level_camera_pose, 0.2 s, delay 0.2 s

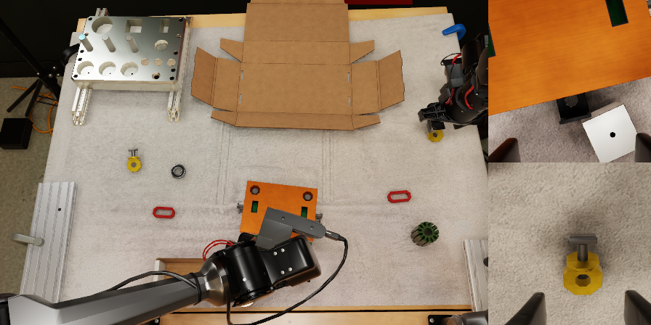R 356 793 392, -1 100 8, 99 0 12, 46. L 2 761 134, 12 93 36, 94 1 -34, 66. Camera 853, -6 93 37, 100 7 0
R589698348499600508599500512046 L501690283512593536594501466066

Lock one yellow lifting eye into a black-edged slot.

L501695285508591540598501479066
